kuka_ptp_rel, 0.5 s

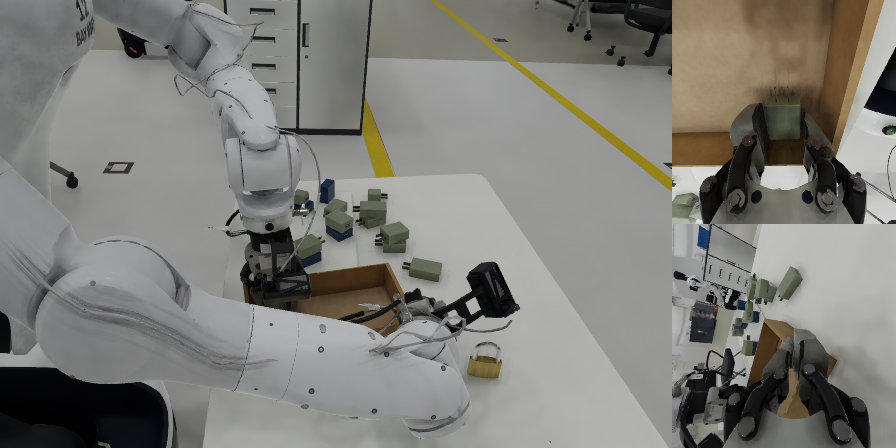R joints -34 -78 75 -32 -19 -39 62, 543 -86 73, 28 88 -39, 38 -47 -79, 0. L joints 19 -74 2 -87 36 -10 -66, 319 -7 25, 1 -15 -99, -99 -11 1, 41. Camera 344 -656 612, 10 83 -55, 99 -12 0

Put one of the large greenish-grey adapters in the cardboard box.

L: PTP_REL {A1 -1.62, A2 1.41, A3 -1.73, A4 -3.86, A5 -2.09, A6 0.67, A7 -3.34}
L: GRIP(39.9)
